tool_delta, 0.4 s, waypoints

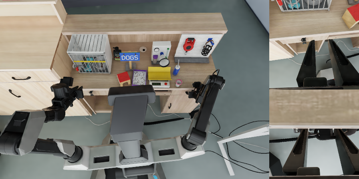R 435 1059 516, -1 77 64, 100 1 2, 37. L -322 733 395, 10 55 83, 99 -4 -9, 20. Camera 997, -1 89 46, 100 2 0

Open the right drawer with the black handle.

R458503465499491500463 L500500500500500500501
